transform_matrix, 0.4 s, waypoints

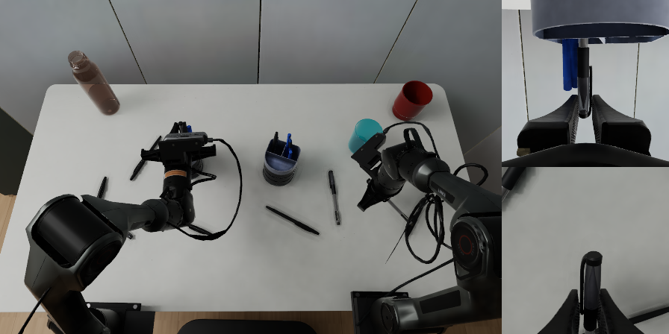R 276 -332 77, 5 -16 -99, 63 -76 16, 13. L 420 142 161, 98 4 -20, -4 100 0, 13. Camera 11 -8 863, 40 -1 -92, -3 -100 0
right matrix: 0.779 0.626 0.050 0.276 0.624 -0.764 -0.164 -0.332 -0.065 0.159 -0.985 0.077; gripper: 0.013
left matrix: -0.197 -0.037 0.980 0.420 -0.005 0.999 0.037 0.142 -0.980 0.002 -0.197 0.161; gripper: 0.013

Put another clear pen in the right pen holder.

right matrix: 0.755 0.605 0.252 0.286 0.643 -0.758 -0.105 -0.297 0.128 0.241 -0.962 0.097; gripper: 0.000
left matrix: -0.200 -0.040 0.979 0.412 -0.008 0.999 0.039 0.144 -0.980 0.000 -0.200 0.162; gripper: 0.024
